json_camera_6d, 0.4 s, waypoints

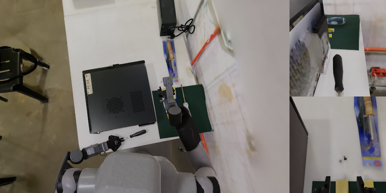R 114 -47 1089, -9 -52 85, 99 -13 3, 42. L -129 247 1093, 81 -21 54, 34 93 -15, 5. Camera 1154, 0 -20 -98
{"right": {"position": [0.114, -0.047, 1.089], "rotation": [-0.100, -0.842, -0.530, 0.991, -0.134, 0.026], "gripper": 0.042}, "left": {"position": [-0.129, 0.247, 1.093], "rotation": [0.470, -0.309, -0.826, 0.338, 0.928, -0.155], "gripper": 0.005}}

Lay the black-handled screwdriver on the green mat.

{"right": {"position": [0.114, -0.047, 1.089], "rotation": [-0.100, -0.842, -0.530, 0.991, -0.134, 0.027], "gripper": 0.043}, "left": {"position": [0.002, 0.223, 1.092], "rotation": [0.459, -0.325, -0.827, 0.309, 0.931, -0.194], "gripper": 0.000}}
